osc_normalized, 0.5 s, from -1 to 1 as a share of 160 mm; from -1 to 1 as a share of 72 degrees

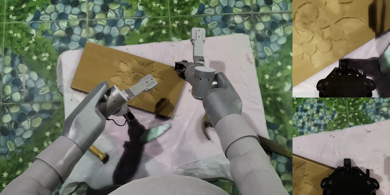R 559 -131 16, 53 9 -84, -6 -99 -14, 0. L 399 71 14, 11 -15 -98, -80 -60 0, 0. Camera 127 17 1298, 24 -1 -97, -4 -100 0

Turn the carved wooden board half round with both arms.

[-0.313, 0.059, 0.000, -0.019, 0.126, 0.004, 1.00, 0.213, 0.184, 0.009, 0.000, 0.002, 0.120, 1.00]
